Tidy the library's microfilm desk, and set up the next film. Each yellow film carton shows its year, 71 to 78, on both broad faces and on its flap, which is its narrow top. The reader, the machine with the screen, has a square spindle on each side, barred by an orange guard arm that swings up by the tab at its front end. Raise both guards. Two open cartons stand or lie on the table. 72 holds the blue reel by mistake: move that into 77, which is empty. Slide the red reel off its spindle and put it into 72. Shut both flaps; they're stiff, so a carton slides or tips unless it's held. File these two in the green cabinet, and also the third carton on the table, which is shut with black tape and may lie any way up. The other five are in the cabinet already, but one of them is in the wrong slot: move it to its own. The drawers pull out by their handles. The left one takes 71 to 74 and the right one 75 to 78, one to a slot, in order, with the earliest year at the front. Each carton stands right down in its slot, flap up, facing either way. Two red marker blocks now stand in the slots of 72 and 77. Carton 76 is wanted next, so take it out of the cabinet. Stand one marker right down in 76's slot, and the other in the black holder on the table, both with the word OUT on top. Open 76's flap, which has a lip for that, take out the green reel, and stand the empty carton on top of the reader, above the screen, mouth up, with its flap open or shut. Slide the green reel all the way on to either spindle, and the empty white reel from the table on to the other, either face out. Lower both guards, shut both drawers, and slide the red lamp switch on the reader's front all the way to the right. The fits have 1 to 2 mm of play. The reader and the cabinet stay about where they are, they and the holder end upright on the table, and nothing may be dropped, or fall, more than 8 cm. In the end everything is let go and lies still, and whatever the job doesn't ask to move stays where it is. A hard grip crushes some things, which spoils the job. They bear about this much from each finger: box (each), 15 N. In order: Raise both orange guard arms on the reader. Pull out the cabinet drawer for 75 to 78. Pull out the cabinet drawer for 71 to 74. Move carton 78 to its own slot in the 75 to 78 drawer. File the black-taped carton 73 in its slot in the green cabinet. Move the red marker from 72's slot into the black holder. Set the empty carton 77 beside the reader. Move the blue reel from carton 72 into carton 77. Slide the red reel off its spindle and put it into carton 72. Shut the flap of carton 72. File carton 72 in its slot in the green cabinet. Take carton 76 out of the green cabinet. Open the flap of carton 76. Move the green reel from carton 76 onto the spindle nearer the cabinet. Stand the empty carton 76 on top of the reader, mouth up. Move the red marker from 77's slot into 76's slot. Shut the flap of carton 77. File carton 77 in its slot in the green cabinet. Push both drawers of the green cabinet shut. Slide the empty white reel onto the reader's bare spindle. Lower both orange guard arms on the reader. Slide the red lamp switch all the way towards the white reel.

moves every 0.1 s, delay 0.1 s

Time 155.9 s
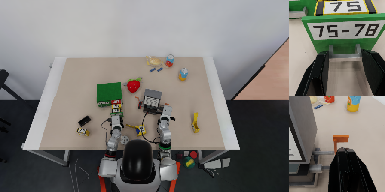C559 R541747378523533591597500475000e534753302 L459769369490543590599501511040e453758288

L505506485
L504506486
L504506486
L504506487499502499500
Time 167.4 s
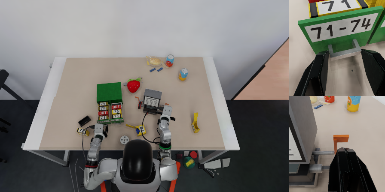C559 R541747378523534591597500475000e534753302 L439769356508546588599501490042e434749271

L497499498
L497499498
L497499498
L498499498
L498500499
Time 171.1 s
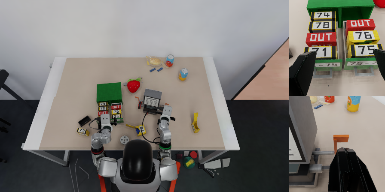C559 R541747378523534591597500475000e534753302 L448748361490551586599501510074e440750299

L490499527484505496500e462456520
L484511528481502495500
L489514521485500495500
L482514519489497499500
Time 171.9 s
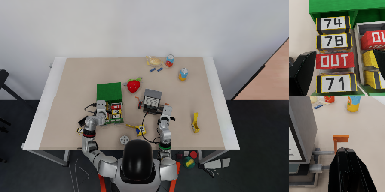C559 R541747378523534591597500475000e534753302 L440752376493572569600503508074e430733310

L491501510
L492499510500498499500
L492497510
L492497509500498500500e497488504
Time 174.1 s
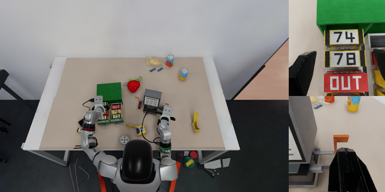C559 R541747378523534591597500475000e534753302 L435754384491574566599501511074e430726314

L500514501
L502513499
L502511499
L502511499
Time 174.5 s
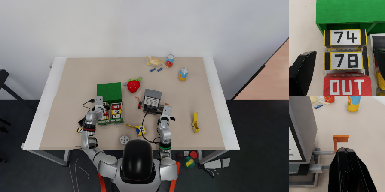C559 R541747378523534591597500475000e534753302 L435756384491574567599502512074e430727314

L502513499
L502513499
L501513499
L501510499
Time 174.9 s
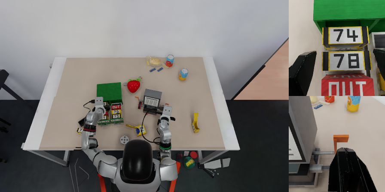C559 R541747378523534591597500475000e534753302 L435759384491574567599502511074e430728314

L501508499
L501507498498501500495
L501507498498501500495
L501506498498500500494
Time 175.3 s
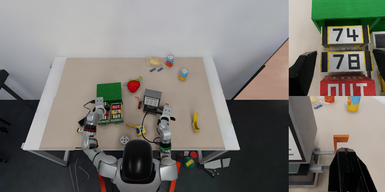C559 R541747378523534591597500475000e534753302 L435760385492574567599502511072e430728314

L500504498499500500494
L501504498499500500494
L501503499499500499494
L501501500500500499494
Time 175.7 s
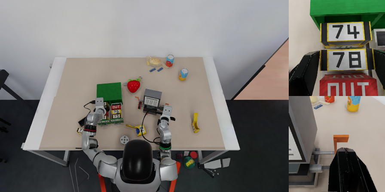C559 R541747378523534591597500475000e534753302 L435761384491575566599502511064e430729313

L501500500500500500494
L501500500500500500495
L500500500500500500495
L500500500500500500507
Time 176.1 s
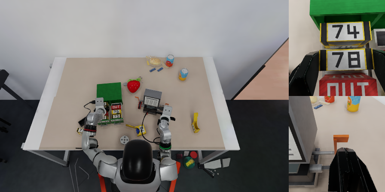C559 R541747378523534591597500475000e534753302 L435761384491575566599502511062e430729313

hold
hold
hold
L500491500
L500483500
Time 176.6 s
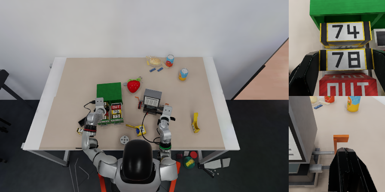C559 R541747378523534591597500475000e534753302 L435761384491575566599502511062e430728314

L501475500
L499471500502500500500
L499473500504500500500
L500476499505500500500
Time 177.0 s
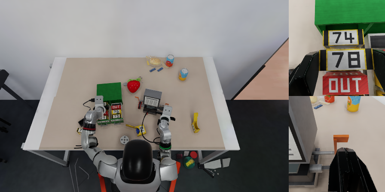C559 R541747378523534591597500475000e534753302 L435754384491574566599502511062e430726315

L501476500506500500500
L500476499506500500500
L505479503503501501500
L510482507
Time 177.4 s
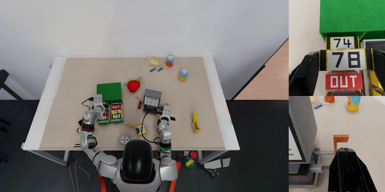C559 R541747378523534591597500475000e534753302 L436747384491571570599502511062e430725315

L514485509
L515490508497500500500
L518494511497500500500e512487514
L521498514497500500500e514486515
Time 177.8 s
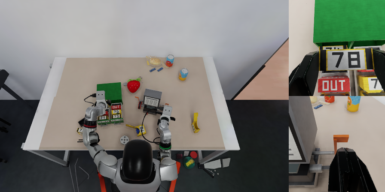C559 R541747378523534591597500475000e534753302 L441741387491570571599502510062e434722319

L522501515497500500500
L521501515
L513500511498499500500
L509501509
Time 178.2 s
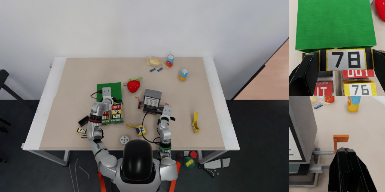C559 R541747378523534591597500475000e534753302 L450741392493573568600502509062e439718324

L509500508499499501500
L508500507
L507499506500499501500
L506499506
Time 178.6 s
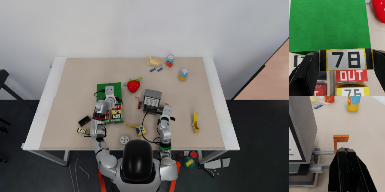C559 R541747378523534591597500475000e534753302 L453743394492574567600502510062e443717326

L507498506
L506497506500499500500
L507497506
L504497504
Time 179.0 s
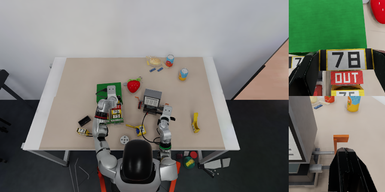C559 R541747378523534591597500475000e534753302 L455743395492575566599502511062e445716327

L501497502
L501496502
L501496502
L501496502
L501496502
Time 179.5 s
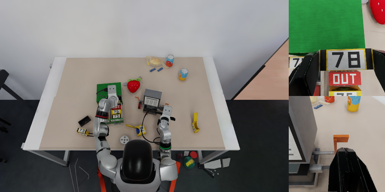C559 R541747378523534591597500475000e534753302 L456744395491575565599502511062e446716328

L501496501
L501497501
hold
hold
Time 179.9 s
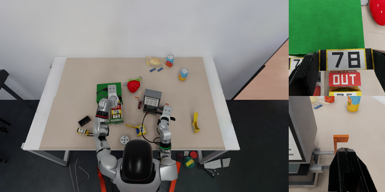C559 R541747378523534591597500475000e534753302 L456743396491575566599502511062e446715328

hold
hold
L500508500
L500515500
L500518500
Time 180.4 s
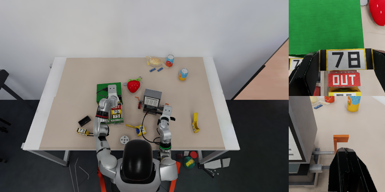C559 R541747378523534591597500475000e534753302 L456744396491575566599502511062e446716328

L500516499
L500513500
L500508500
L500508500
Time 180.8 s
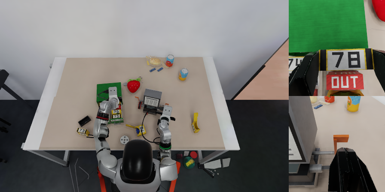C559 R541747378523534591597500475000e534753302 L456749396491574566599502511062e446719327

L500509499
L500510499
L499510500
L499510500
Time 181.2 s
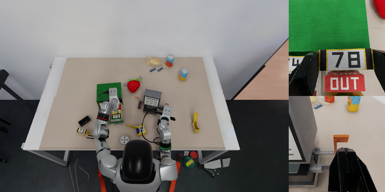C559 R541747378523534591597500475000e534753302 L456751396491574566599502511062e445720327

L499507499
L499505499
L500502499
L499502499
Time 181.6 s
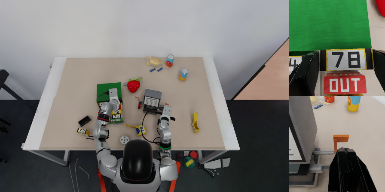C559 R541747378523534591597500475000e534753302 L456753396491574566599502511062e445721326

L499503499
L499503499
hold
hold
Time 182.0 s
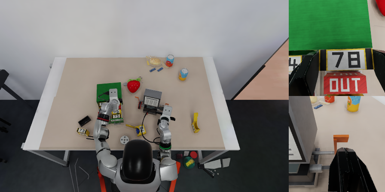C559 R541747378523534591597500475000e534753302 L456753396491575566599502511062e445722326

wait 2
L500502500
L499504500499500500500
L499504500
L500505499
L501504499
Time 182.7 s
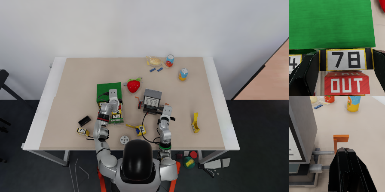C559 R541747378523534591597500475000e534753302 L456755395491575565599502511062e445722326

L501505499
L501504500
L501504500
L500504500
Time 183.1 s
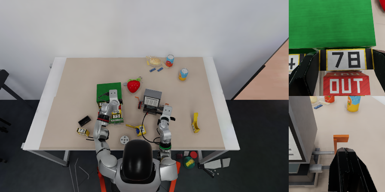C559 R541747378523534591597500475000e534753302 L456756395492575566599502511062e445723326

L500503499
hold
hold
hold
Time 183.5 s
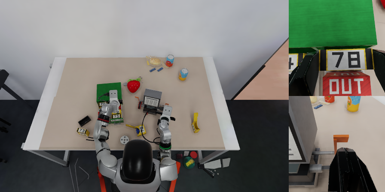C559 R541747378523534591597500475000e534753302 L456757395492575566599502511062e445723326

hold
L501505500
L500510500
L500513501
L499514501
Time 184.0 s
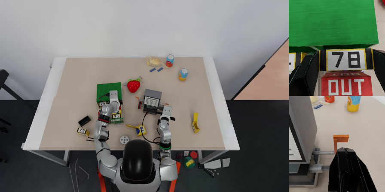C559 R541747378523534591597500475000e534753302 L456758395492575565599502511062e445724326

L499509501500500500514
L499504500500500501511
L499501500500500501506
hold
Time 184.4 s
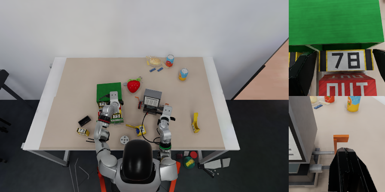C559 R541747378523534591597500475000e534753302 L456761395492575566599502511073e445725325

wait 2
L500492499
L500482500
L495478492500502499500
L490477486500503498500
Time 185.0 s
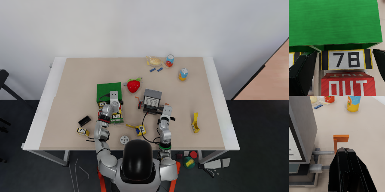C559 R541747378523534591597500475000e534753302 L456758395490575565599504510073e444724325

L485481477500506498500
L484484471500508498500
L484485471501508498500
L486485471501507498500
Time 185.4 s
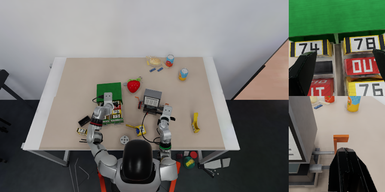C559 R541747378523534591597500475000e534753302 L448753387494575565600503506073e436724320

L484486470501507498500
L481487468501507498500
L489490479501505497500
L490491480501505497500
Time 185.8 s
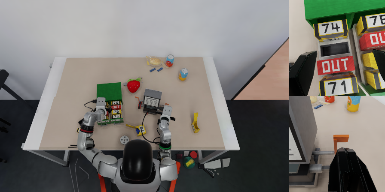C559 R541747378523534591597500475000e534753302 L440750377498576566600504499073e426724311

L484493476501505497500
L476493468501505499500
L486491480502504499500
L484490482503503499506
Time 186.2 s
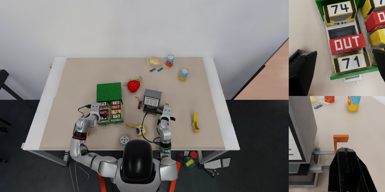C559 R541747378523534591597500475000e534753302 L434749368504577564600501493073e420722301

L480493478502503498506
L471495470502502500500
L482489483504502500500
L481488485505502501500e496491474
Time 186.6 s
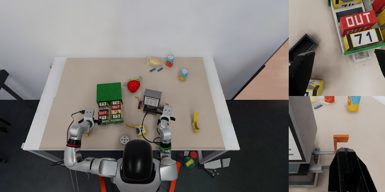C559 R541747378523534591597500475000e534753302 L427751358508577563599499490078e417720291

L477491480504502500500e497492470
L470496472503502501500
L480488487506502501500
L479490487506502502500
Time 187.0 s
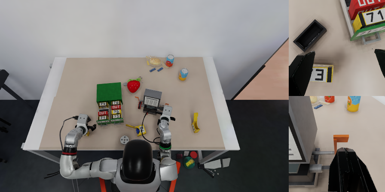C559 R541747378523534591597500475000e534753302 L419751350510577563599498487078e415719281

L478495484504502501500
L475499479503501502500
L479496485504501502500
L484496490503500502500
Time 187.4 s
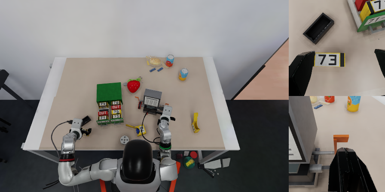C559 R541747378523534591597500475000e534753302 L413751344513575565599498483078e416719274

L486497492
L487498491
L487500490500499501500
L488499491
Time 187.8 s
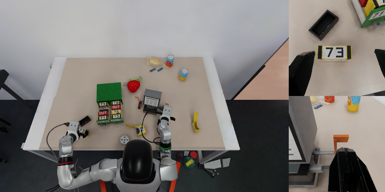C559 R541747378523534591597500475000e534753302 L410751341513573567598499482078e416719271

L488499492
L488500492501499500500
L488500492
L489500492
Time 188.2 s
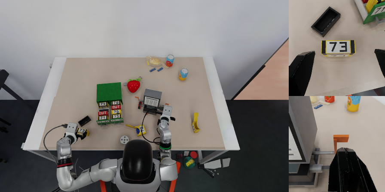C559 R541747378523534591597500475000e534753302 L408751339514573567598499481078e417719269

L491499494
L493499496
L494499497
L494499497
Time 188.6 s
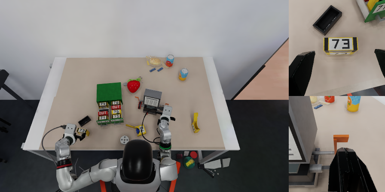C559 R541747378523534591597500475000e534753302 L407751339514572568598499481078e417719268

L494499497
L494499497
L496499498
L498499499
hold
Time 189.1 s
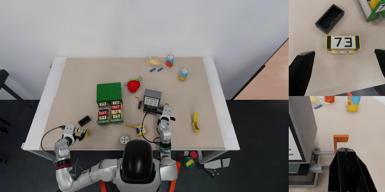C559 R541747378523534591597500475000e534753302 L406751338513572568598499482078e417719268

hold
hold
L501506505500501501500
L502512511500502501500
L504517515500503500500
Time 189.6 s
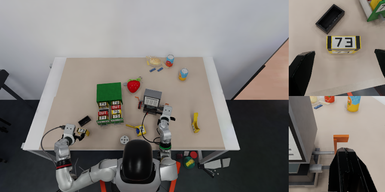C559 R541747378523534591597500475000e534753302 L406752339513572568598499482078e417719268

L504519514
L502515508
L502513507
L502512507
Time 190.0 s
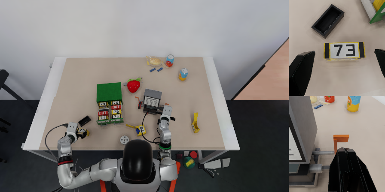C559 R541747378523534591597500475000e534753302 L407757343515572567598499480078e416721272

L503511508
L502508505
L502506504
L501506505
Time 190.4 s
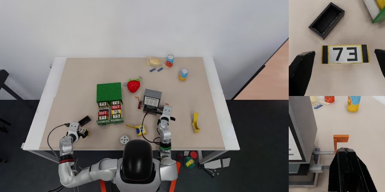C559 R541747378523534591597500475000e534753302 L407760345515573567598499480078e416722273

L502507506
L502508506
L502507506
L502505504
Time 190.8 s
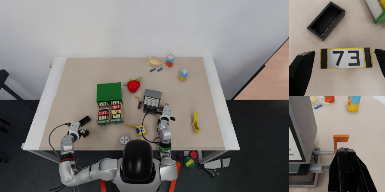C559 R541747378523534591597500475000e534753302 L408762346515573567598499480078e416723275

L501503502
L501501502501501500495
L501500502501501500495
L502499502501501500494
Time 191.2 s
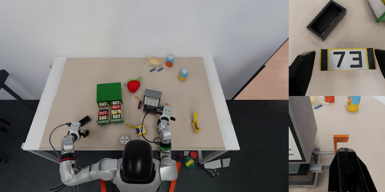C559 R541747378523534591597500475000e534753302 L407764347514573567598500480075e416723275

L503499502501501500494
L502500501501501500494
L502500501501501500494
L501500501500500500494
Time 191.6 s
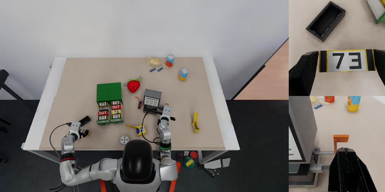C559 R541747378523534591597500475000e534753302 L408763347515572567598500479067e416723275

L500500500500500500494
L500500500500500500494
L500500500500500500495
L500500500500500500495
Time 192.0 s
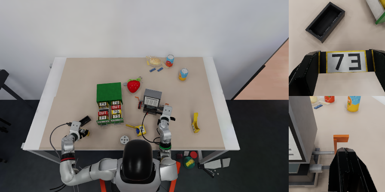C559 R541747378523534591597500475000e534753302 L408763347515572567598500479062e416723275

L500500499500500500495
L500500500500500500507
hold
hold
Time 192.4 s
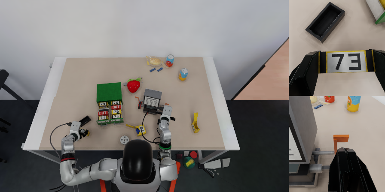C559 R541747378523534591597500475000e534753302 L408763347515572568598500479062e416723275

hold
L500490500
L500480500
L503472509500497500500
L507469520501495501500
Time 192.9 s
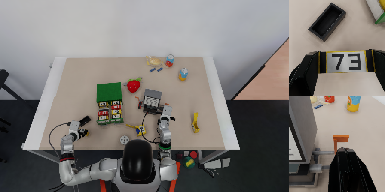C559 R541747378523534591597500475000e534753302 L407760347514573567598500480062e416721276

L512467531502491501500
L516466535502489501500
L522470537502489500500
L524476536501489500500
